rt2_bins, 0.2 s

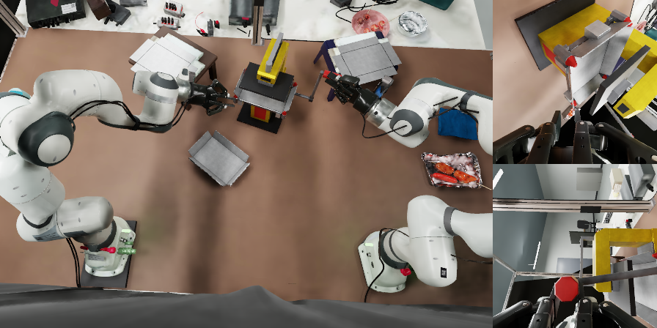R 520 -253 368, 60 80 1, 2 -1 -100, 24. L 488 87 238, 12 -88 -46, 74 -23 64, 21. Camera -145 14 1286, 35 0 -94, 5 -100 2

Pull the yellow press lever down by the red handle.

0 126 125 128 128 128 128 101 133 122 121 129 131 127 207
